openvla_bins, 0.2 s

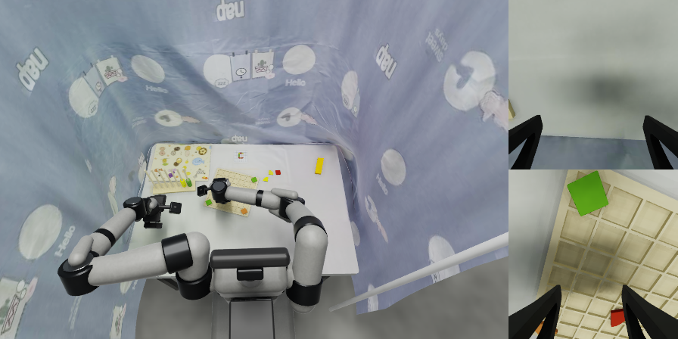R -143 131 1320, -1 50 87, -10 -86 50, 53. L -390 196 1171, 2 49 87, 1 87 -49, 89. Camera 1250, 0 -51 -86

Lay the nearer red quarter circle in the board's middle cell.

171 123 130 127 154 174 155 128 128 128 128 128 128 251
